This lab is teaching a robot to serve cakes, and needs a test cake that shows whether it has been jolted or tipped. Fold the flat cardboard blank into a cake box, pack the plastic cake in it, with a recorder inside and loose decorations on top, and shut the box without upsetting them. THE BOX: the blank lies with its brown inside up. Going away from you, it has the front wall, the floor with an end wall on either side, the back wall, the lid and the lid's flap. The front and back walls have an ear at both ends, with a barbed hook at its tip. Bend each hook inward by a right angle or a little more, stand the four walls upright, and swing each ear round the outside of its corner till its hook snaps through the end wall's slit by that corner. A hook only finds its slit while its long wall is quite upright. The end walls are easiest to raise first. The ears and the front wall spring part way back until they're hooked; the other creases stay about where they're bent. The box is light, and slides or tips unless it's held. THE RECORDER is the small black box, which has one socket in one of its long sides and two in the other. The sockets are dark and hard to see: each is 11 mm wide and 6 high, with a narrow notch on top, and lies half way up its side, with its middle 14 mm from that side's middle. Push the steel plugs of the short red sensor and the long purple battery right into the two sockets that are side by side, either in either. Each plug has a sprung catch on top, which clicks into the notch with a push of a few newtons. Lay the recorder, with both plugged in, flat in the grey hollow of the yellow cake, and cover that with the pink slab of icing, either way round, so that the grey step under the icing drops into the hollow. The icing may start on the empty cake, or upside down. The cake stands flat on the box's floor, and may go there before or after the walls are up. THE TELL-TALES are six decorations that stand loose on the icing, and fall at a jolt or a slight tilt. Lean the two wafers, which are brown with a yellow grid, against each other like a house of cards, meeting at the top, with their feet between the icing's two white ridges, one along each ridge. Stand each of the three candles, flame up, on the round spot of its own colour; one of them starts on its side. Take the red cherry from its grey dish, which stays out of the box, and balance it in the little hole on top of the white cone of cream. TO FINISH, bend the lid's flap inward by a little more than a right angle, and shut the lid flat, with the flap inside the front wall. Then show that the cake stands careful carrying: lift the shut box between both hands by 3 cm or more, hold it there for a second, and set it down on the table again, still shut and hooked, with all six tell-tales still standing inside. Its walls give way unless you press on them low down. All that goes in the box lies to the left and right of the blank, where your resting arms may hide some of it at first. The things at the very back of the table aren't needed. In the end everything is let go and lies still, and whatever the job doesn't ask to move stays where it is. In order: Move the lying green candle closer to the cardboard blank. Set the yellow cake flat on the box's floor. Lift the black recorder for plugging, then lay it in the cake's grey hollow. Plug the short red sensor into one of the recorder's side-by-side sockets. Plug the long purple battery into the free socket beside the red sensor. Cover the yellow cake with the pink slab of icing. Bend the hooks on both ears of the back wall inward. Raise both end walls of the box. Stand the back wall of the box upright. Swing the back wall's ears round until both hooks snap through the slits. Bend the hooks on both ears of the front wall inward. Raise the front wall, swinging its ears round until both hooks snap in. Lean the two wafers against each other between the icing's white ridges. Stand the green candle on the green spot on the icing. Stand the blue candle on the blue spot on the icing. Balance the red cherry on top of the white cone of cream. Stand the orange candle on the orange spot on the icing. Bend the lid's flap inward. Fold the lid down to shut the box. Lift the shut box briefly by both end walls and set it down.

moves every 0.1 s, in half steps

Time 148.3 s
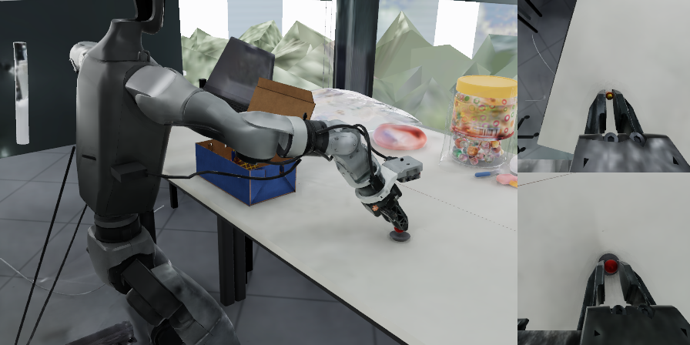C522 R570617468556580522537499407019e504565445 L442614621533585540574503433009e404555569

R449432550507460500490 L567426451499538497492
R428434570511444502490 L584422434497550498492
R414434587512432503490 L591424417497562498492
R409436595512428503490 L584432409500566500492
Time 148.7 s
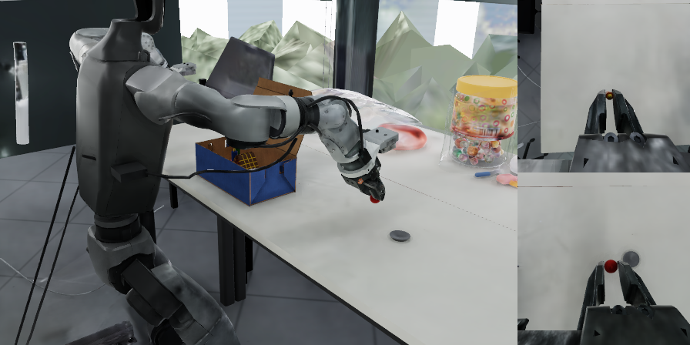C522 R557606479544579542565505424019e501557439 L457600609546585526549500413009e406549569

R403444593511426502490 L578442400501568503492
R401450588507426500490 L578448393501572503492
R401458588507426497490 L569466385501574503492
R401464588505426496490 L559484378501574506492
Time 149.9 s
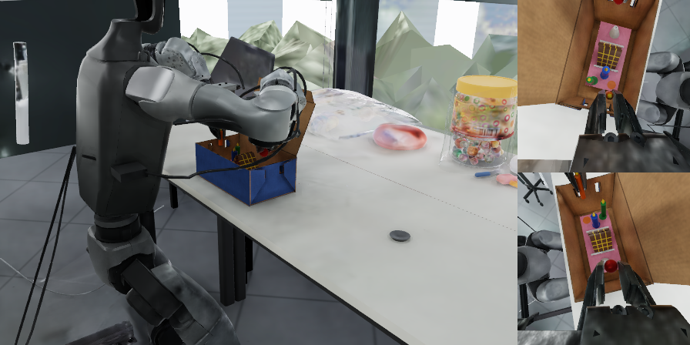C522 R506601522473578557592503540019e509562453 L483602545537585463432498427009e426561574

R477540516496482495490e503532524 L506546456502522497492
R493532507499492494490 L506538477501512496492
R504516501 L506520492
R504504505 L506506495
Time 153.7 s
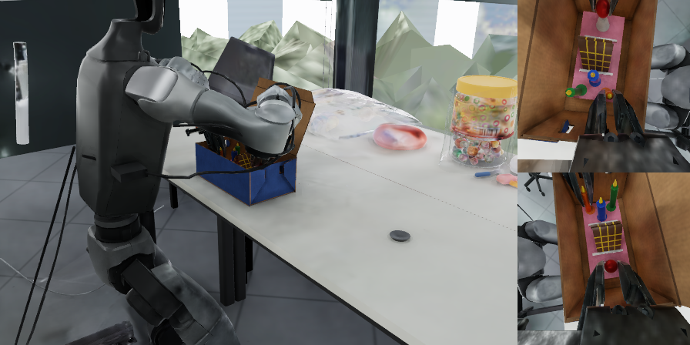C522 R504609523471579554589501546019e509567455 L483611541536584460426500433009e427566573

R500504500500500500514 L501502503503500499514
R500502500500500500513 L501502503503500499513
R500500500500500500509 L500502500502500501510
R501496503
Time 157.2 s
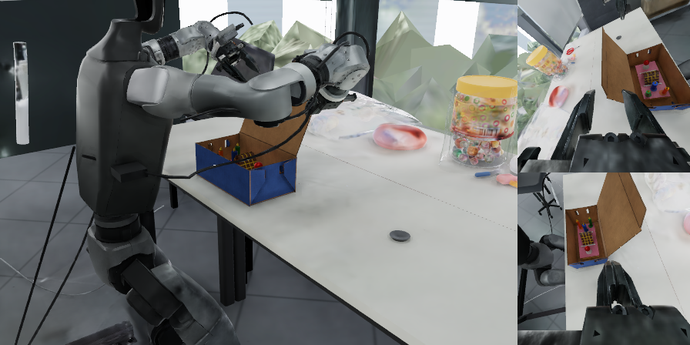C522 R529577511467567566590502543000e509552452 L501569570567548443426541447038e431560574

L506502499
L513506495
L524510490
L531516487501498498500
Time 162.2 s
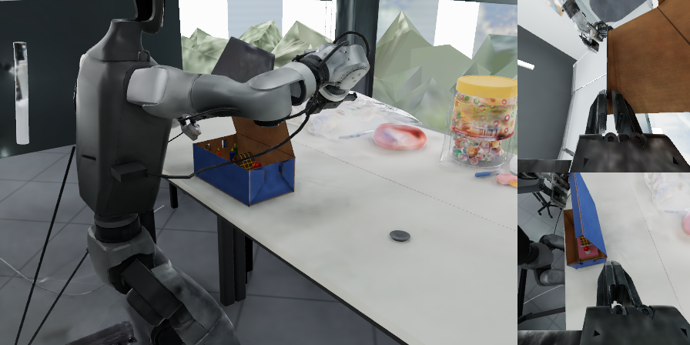C522 R529577511467567566590502543000e509552452 L487578551580463453557572539014e406585560

L496514492499502504513
L499504494
L499502494
hold
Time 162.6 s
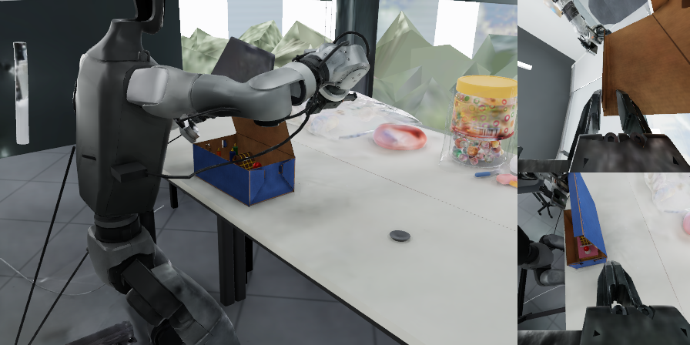C522 R529577511467567566590502543000e509552452 L486579551580463453556573539021e406585559

hold
hold
hold
L493504503
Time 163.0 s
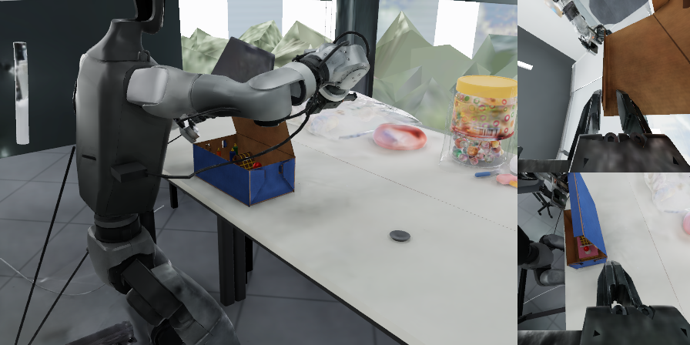C522 R529577511467567566590502543000e509552452 L486579550580463453557573539021e406585559

L487506508
L477512516
L470514523
L468512526
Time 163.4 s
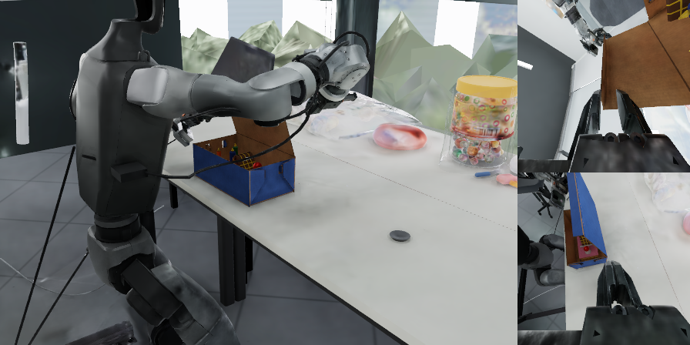C522 R529577511467567566590502543000e509552452 L482582552580464452556574538021e403584559

L468510526
L474506524
L482504519
L491500513
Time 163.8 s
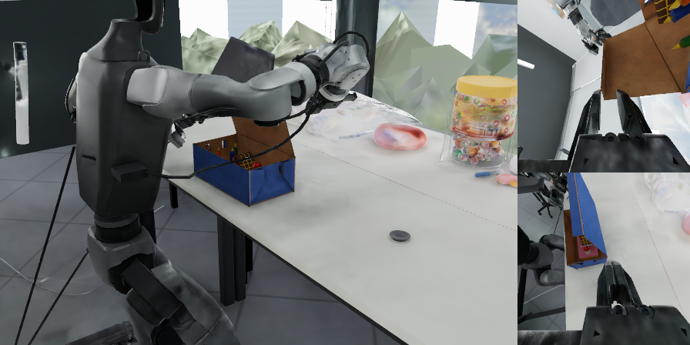C522 R529577511467567566590502543000e509552452 L478583555580463452556573538021e401583559

L496498509
L497498508
L498498506
L500498507
L500498507
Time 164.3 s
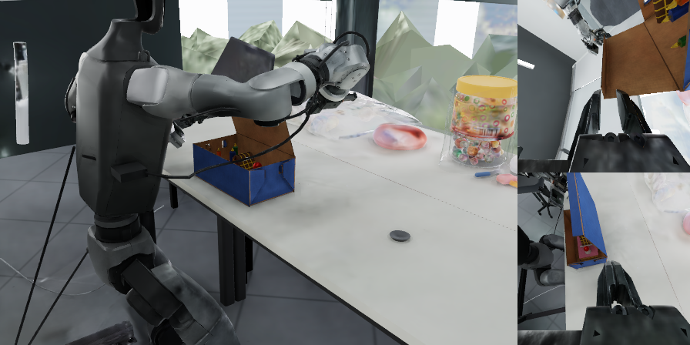C522 R529577511467567566590502543000e509552452 L477583555580463452556573538021e401582559

L499498504
L501498503
hold
hold
hold
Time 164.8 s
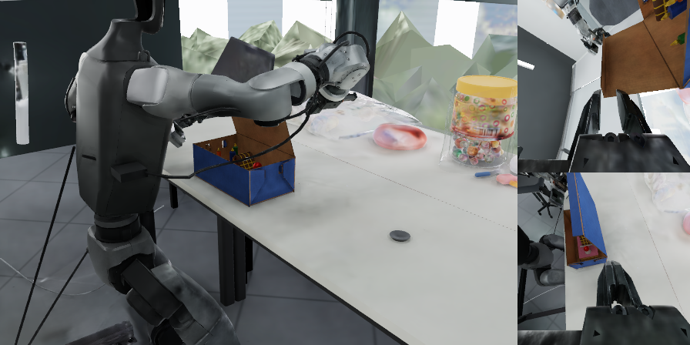C522 R529577511467567566590502543000e509552452 L477583556580463453556573539021e401582559

R491500513498496499500 L504498505495498507539
R480500525497492498500 L510500510493498514539
R460502552493482495500 L518500517480494530524
R443506570489474495500 L526502522469492542506
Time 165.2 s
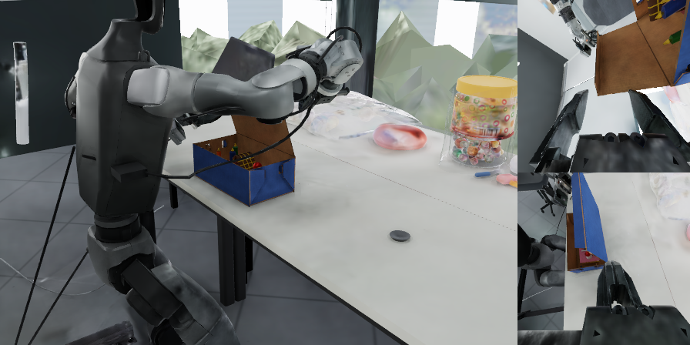C522 R525575518463568563587501550000e510552456 L479584558586472457545581536058e401579561

R432508582486472493500 L528506526458490558500
R430510581484474492500 L529512529450488570500
R438514562487484494500 L525518527443486577500
R449516540492494497500 L520522524438486581500
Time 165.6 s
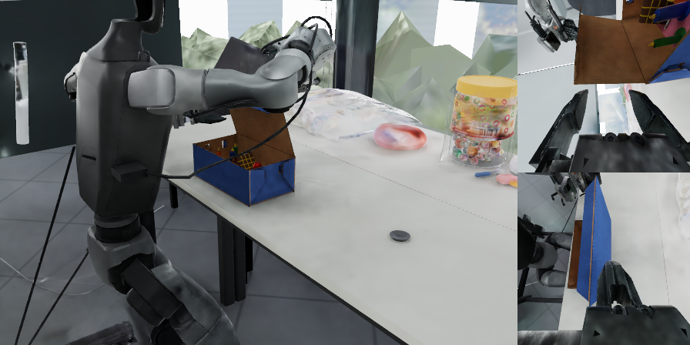C522 R513576531458574553579501562000e513551467 L484587564595503469502599514058e401570565

R464514517 L511534515435484584500
R471508507e499490497 L504540512435484584500e516460518
R476506496e498490489 L494550505436482587500e517474514
R478508490 L488554504436482587500
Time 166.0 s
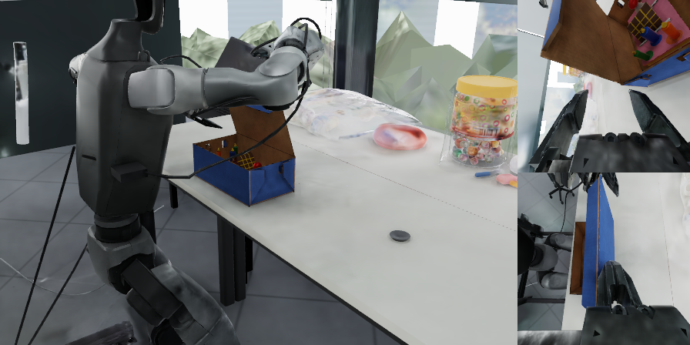C522 R509578532459574553579501561000e512550466 L485594566586541471452585478058e404563569

R472512488 L475564498438482588500
R473514486 L467572492438482588500
R468518483 L459578489442482589500
R468518483 L455578484444482585500
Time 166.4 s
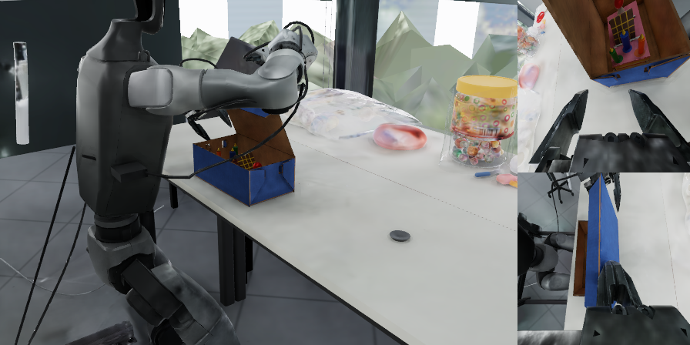C522 R506579530460574554580499560000e512551463 L480605564560568458422538450058e409564571

R470522484 L455572481453484572500
R471522485 L457566481462486559500
R472526484 L476552486476492535500
R474526485 L493540488489496517500
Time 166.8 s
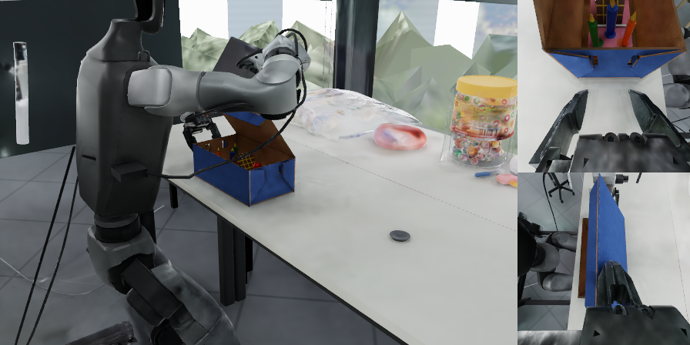C522 R502583527460574554580499561000e511552460 L474616561541574447420501440058e414568571

R476528486 L502520494
R477530487 L503508499
R477532487 L502500504
R477532487 L503498502
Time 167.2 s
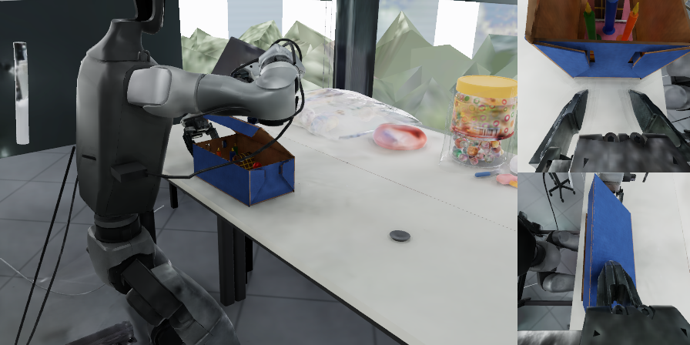C522 R500587525460574554579499561000e511554457 L474618560540574446420499440058e414569571

R481532489 L503498502
R482534490 L503498502
R485536490 L503498502
R485538490
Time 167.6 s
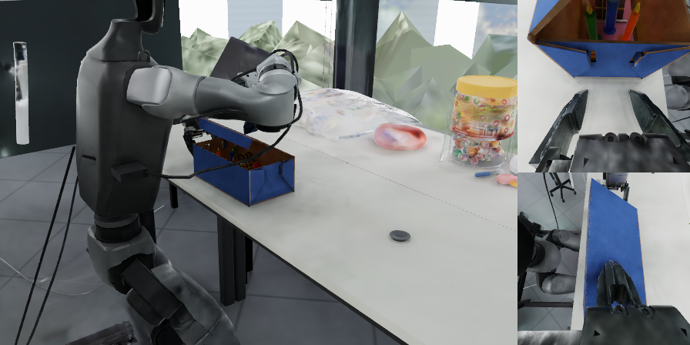C522 R497591524459573554579500561000e510556456 L474618560540574446420499440058e414569571

R485538490
R488538489
R488534489
R488530489
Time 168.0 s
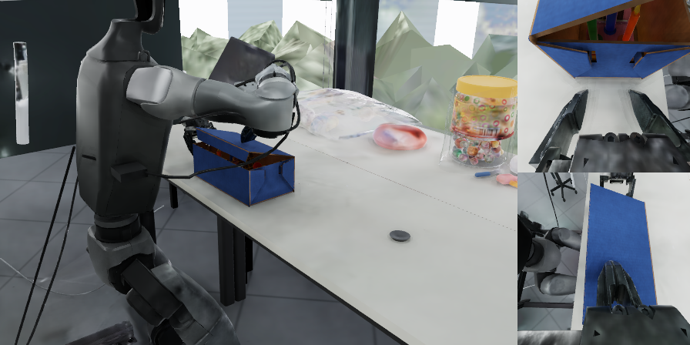C522 R496596523458573554579500561000e510558455 L474618560540574446420500440058e415569571

R488528489
R488528489
R490528490
R488528489
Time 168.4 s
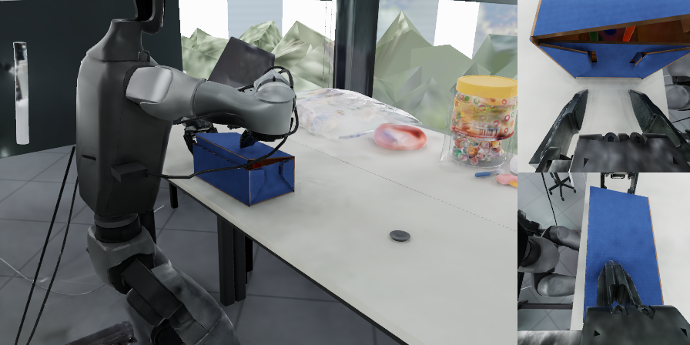C522 R495598523459573554579499561000e509559454 L475618560540574446420500440058e415569571

R488528489
R486528488
R486528488493498503500
R486526488493498503500
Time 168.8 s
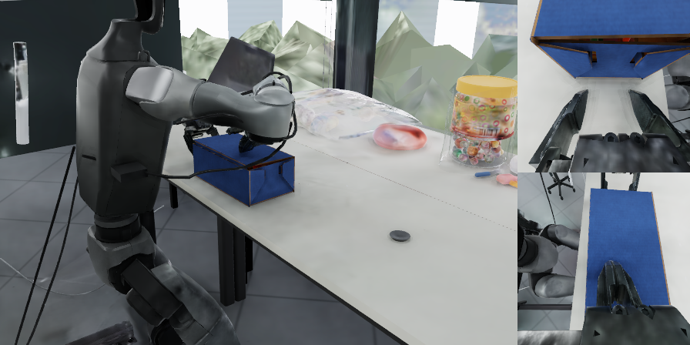C522 R495601523460573555580499560000e509560453 L475618560540574446420500440058e415569571

R488522489493498503500
R488518489495498504500
R488516489495496504500
R488516489495496504500
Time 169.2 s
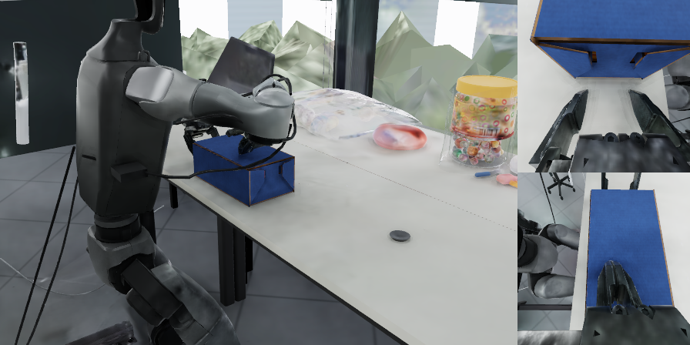C522 R495602523460573555580499561000e509561453 L475618560540574446420500440058e415569571

R490508490493498503500
R490500490493498503500
R495486489
R500472490
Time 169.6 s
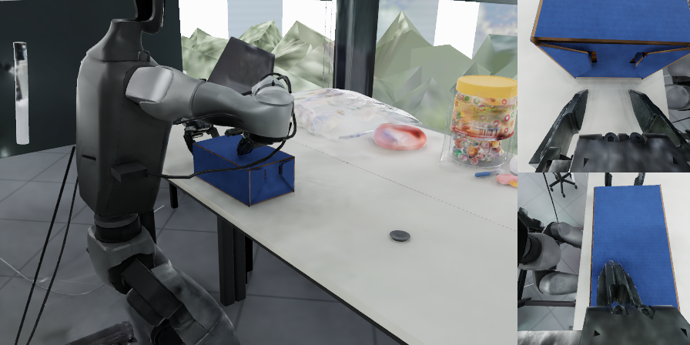C522 R494601521459575552579501561000e509559453 L475618560540574446420500440058e415569571

R512440489
R523418484
R550420466502502501500
R574434451
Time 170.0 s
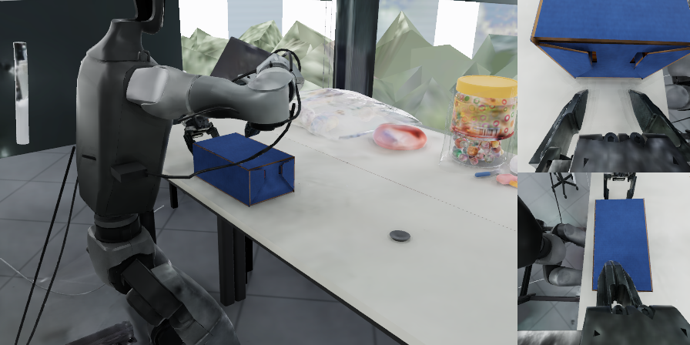C522 R500589516458575551579502561000e508554450 L475618560540574446420500440058e415569571

R580504450503504502500e483512469
R578570456e489542480
R562614465505502496500
R556620475506500492500
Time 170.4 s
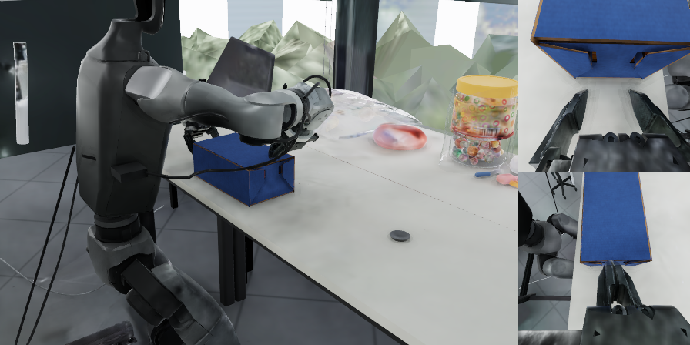C522 R511602508457573553581505559000e506560446 L475618560540574446420500440058e415569571

R540614481503500492500
R535600485503500492500
R519570494502500494500
R506550502
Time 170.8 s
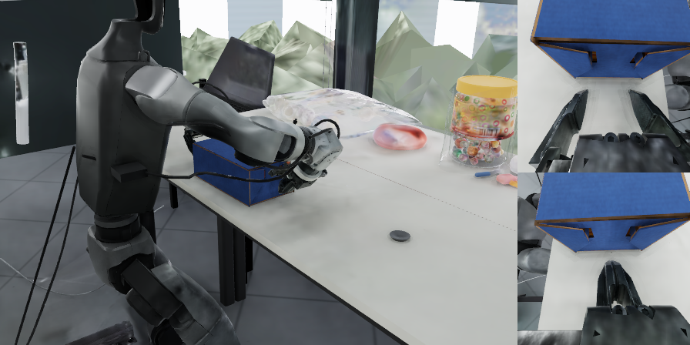C522 R516618506459573554581502559000e505569449 L475618560540574446420500440058e415569571

R502524504
R502510501
R501502498
hold
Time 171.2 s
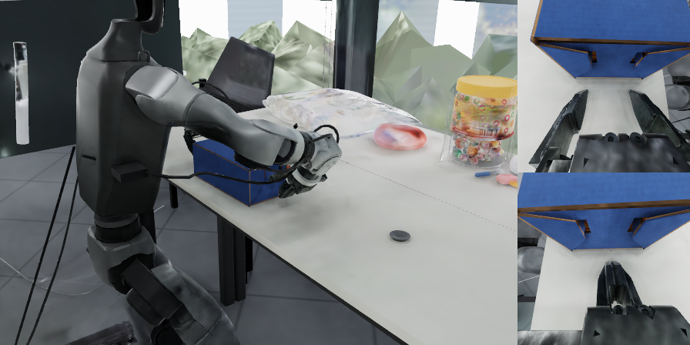C522 R516620507460574554581502559000e505570450 L475618560540574446420500440058e415569571

hold
R492504504 L504512491
R484508509500496500500 L508522481
R484508513 L507522478
R485508514 L505514482
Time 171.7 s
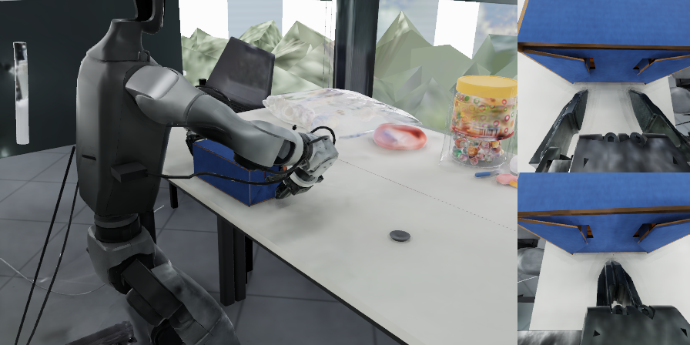C522 R514622508459574553580502560000e505571450 L476620558541574446420500440058e416571571

R491504513 L503508488
R492500512 L502506489
R494498508 L501504491
R494498508 L502502494
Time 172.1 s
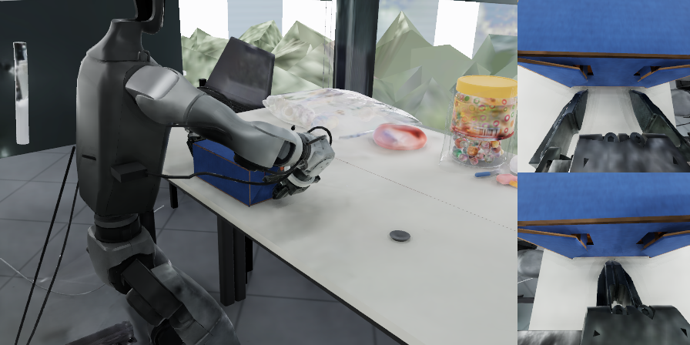C522 R513622509459574553580502560000e505571450 L477621556541574446420500440058e416572571

R497498508 L502502494
R497498508 L502504494
R496498509 L500504493
R494498508 L502502494
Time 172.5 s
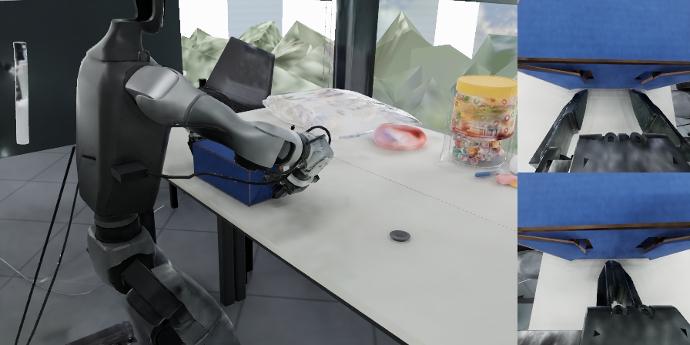C522 R512622510459574553580502560000e506571451 L478621556541574446420500440058e416572571

R494496508 L502502494
R496496509 L503502492498502499500
R496496509503498499500 L501502491
R495496511 L503502488497504498500
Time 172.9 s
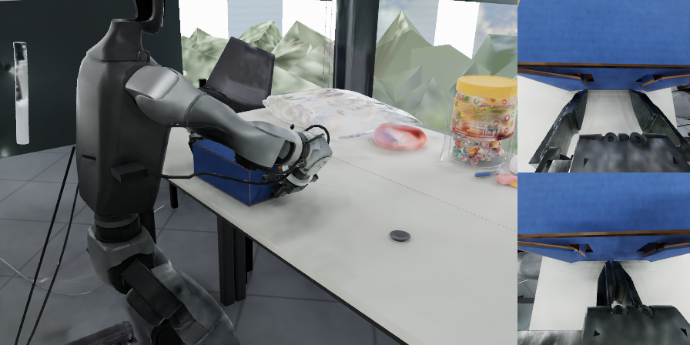C522 R512622511459574553580502560000e506571451 L478621555541574446420500440058e417572571

R491496513506496499500 L505500486
R489494517507494500500 L507500483498506496500
R486494520507494500500 L509498480496506495500
R484492523509492501500 L511496476495508494500
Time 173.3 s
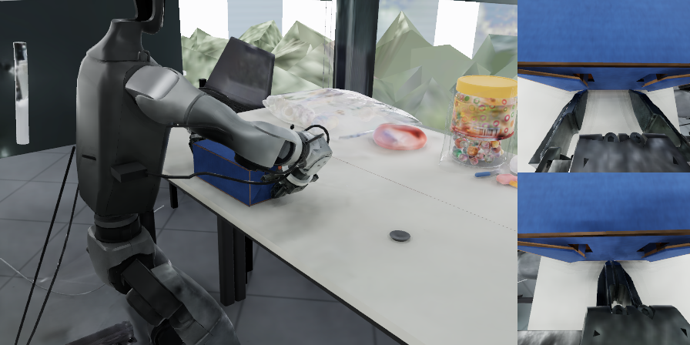C522 R512622511459575553580501560000e506571451 L478621555540574447420501440058e417572571

R479492527511492502500 L514494473495508494500
R478490529512490503500 L516494470493510493500
R478490529512490503500 L516492470494510491500
R476488532512490503500 L515492467492510490500
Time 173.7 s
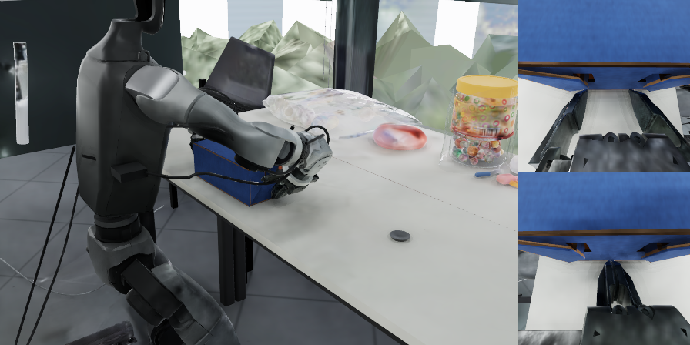C522 R512623511459575552580501560000e506571451 L479622556540575447419501441058e418573571

R477484530512490503500 L514488466492510490500
R477480530512490503500 L514482466491510492500
R477470530512492503500 L514474466491510492500
R475462529512492503500 L514464466491510492500
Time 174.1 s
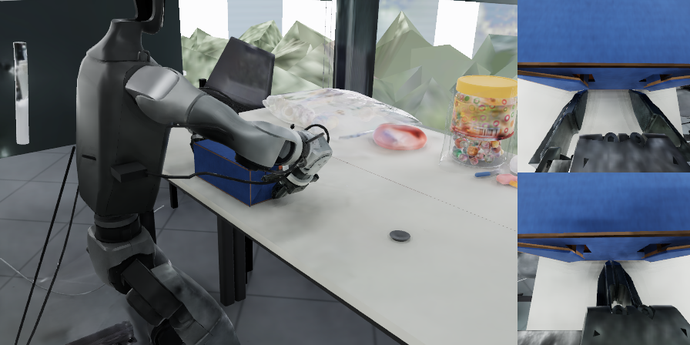C522 R512622510460576551580502560000e506571451 L479621555539575448419501441058e418572571

R473450532514490505500 L515454464491510489500
R476442535518490505500 L515448467489508488500
R476440535518490505500 L515446467489508488500
R475438534517490507500 L516444465488510489500
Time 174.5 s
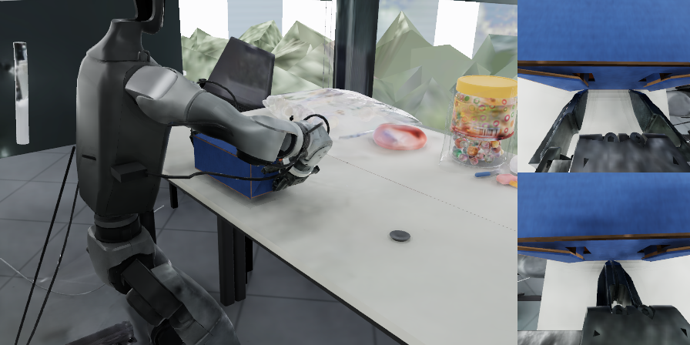C522 R513617511461576552581501559000e506568450 L479616555540575448420502440058e417570572

R475442534515488506500 L515446467490510490500
R473444532515488506500 L514450466490510490500
R471452531515488506500 L512458465490510490500
R471458531515488506500 L514464466488510489500
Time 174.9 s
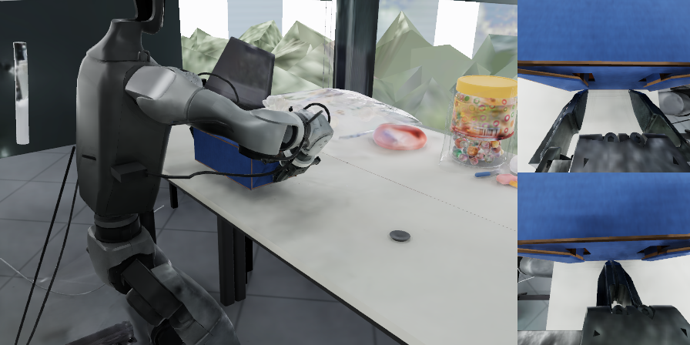C522 R513613511461576552581502559000e506566449 L479611555540575448420501440058e417567572

R470464533518488505500 L514472466489510488500
R472468534518488505500 L514476469489512488500
R472470534518488505500 L513478467491512489500
R471472531517486507500 L514478469491510489500
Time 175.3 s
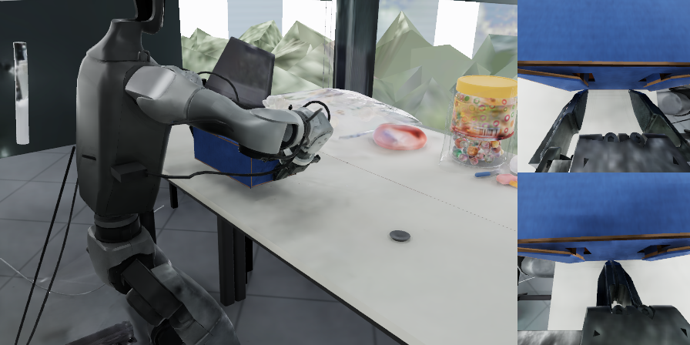C522 R513612511461576552581502559000e507565449 L479611556540575448420501440058e417567572

R471472531515486506500 L514478469491510489500
R473472532517488504500 L513478467491510489500
R473472532517488504500 L513478467491512489500
R473474532517488504500 L514478466491512489500
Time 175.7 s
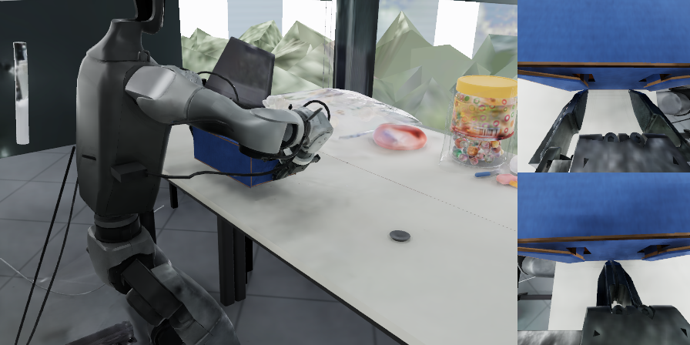C522 R513612511461576552581502559000e507565449 L479611555540576448420501440058e417567572

R471474531517488507500 L515478467489510488500
R471474531518488505500 L514480469491510489500
R471474531518488505500 L514478469491510489500
R471472531517488504500 L514480469491510489500
R471472531515486506500 L514478469491510489500
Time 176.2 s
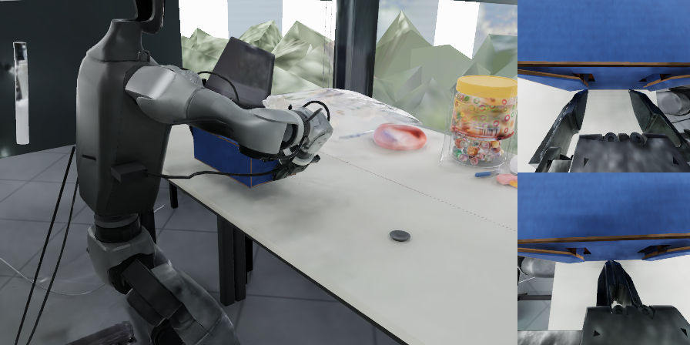C522 R513612511461576552581501558000e506565449 L479611555540576448420501440058e417567572

R471472531515486506500 L514478469491510489500
R473474532517488507500 L514478469491512489500
R474474531517488507500 L515478467489512488500
R474474531515488506500 L515480467489510488500
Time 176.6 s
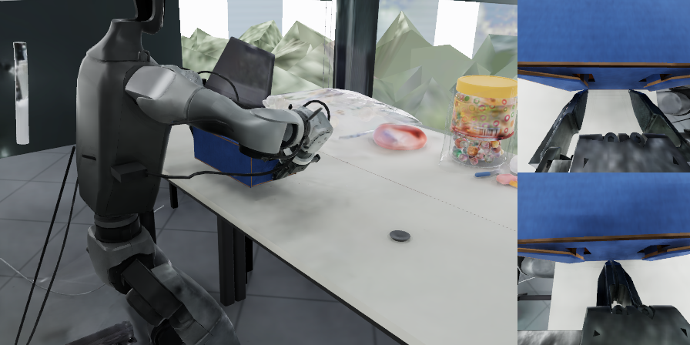C522 R513612511461576552581501558000e507565449 L479610556540576448420501440058e417567572

R473474530517488504500 L514480469491510489500
R473474530517488504500 L513480467491510489500
R473474530517488504500 L513480467491510489500
R471474531517486507500 L513480467491510489500
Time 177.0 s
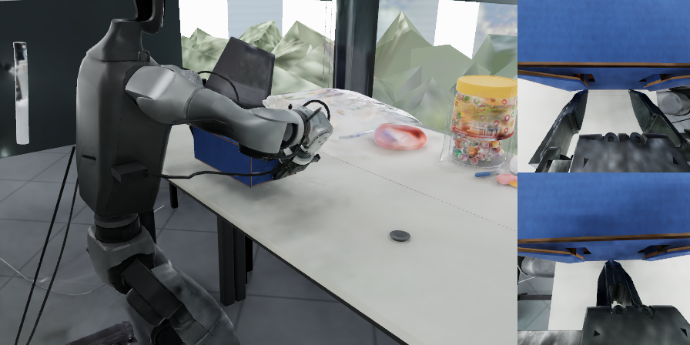C522 R513612511461576552581501559000e506565449 L479610556540576448420501440058e417567572

R471478531517486507500 L513484467488512489500
R471482531517488507500 L514486466488512489500
R473490530517488504500 L514494466489510488500
R473496530517488504500 L513502467491510489500
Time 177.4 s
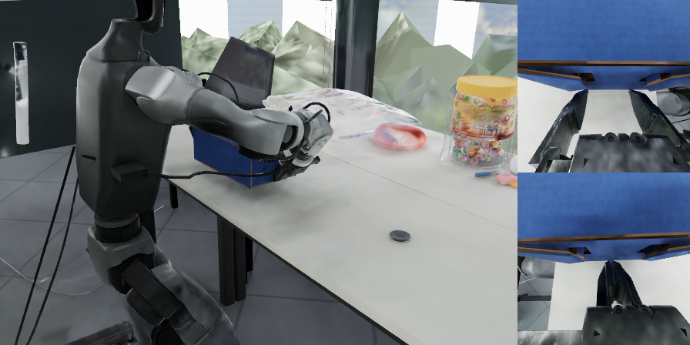C522 R513613511461576552581502558000e506566449 L479612555540575447420500440058e417567572

R473502532517486504500 L514508469492510487500
R474506531517486504500 L516512470492512487500
R473508530517486504500 L514514469492512487500
R473508530515486503500 L515512467492512487500
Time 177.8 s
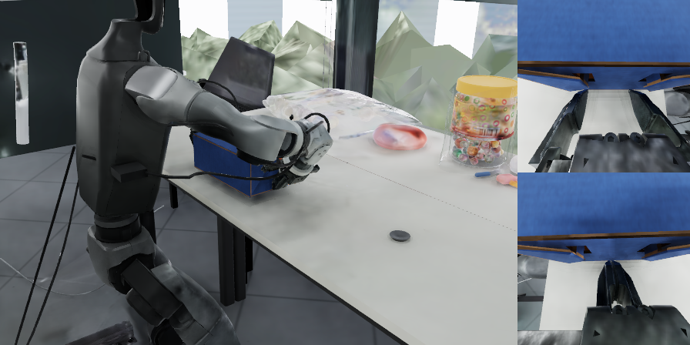C522 R512618511460576552581502559000e506568450 L479617555540575447420500440058e417570572

R474502531515488503500 L514506469493510488500
R474498531517488504500 L516500470493510488500
R474492531517488504500 L514496469491512489500
R474490531517488504500 L514494469491510489500
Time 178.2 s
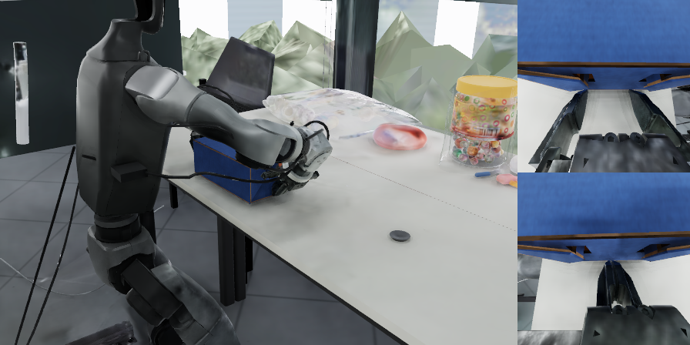C522 R512621511460576552581502559000e506570451 L479620556540575448420501440058e418572571

R474488531515488503500 L514492469491510489500
R474488531514488505500 L515492467491510489500
R475486529514488505500 L515492467491510489500
R474486531517488504500 L514490469491510489500
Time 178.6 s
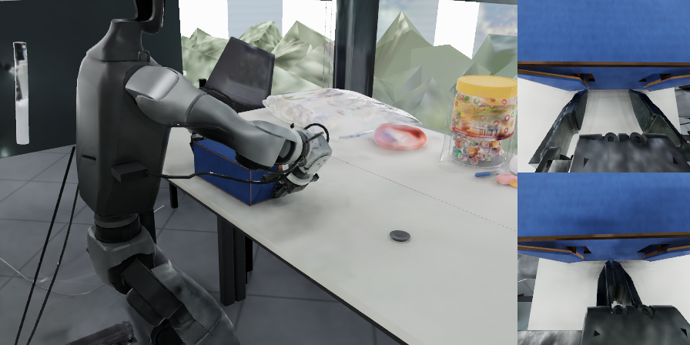C522 R512623511460576552581502559000e506571451 L479621556540575447420500440058e418572571

R476486532517488504500 L514490469491510489500
R474486531517488504500 L514490469492510490500
R475486529514490505500 L515490467492510490500
R475488529514490505500 L514490466492510490500
